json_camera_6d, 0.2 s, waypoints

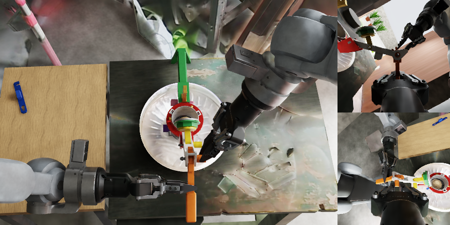R 66 84 800, -48 64 60, -1 -69 73, 14. L 45 146 805, 100 2 1, 1 -1 -100, 12. Camera 959, 0 -44 -90
{"right": {"position": [0.066, 0.084, 0.800], "rotation": [-0.877, -0.345, -0.335, -0.007, -0.686, 0.727], "gripper": 0.014}, "left": {"position": [0.045, 0.146, 0.805], "rotation": [0.022, -1.000, 0.006, 0.008, -0.006, -1.000], "gripper": 0.012}}

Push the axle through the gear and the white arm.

{"right": {"position": [0.063, 0.084, 0.800], "rotation": [-0.879, -0.342, -0.333, -0.008, -0.687, 0.727], "gripper": 0.000}, "left": {"position": [0.045, 0.147, 0.805], "rotation": [0.034, -0.999, 0.005, 0.012, -0.005, -1.000], "gripper": 0.000}}
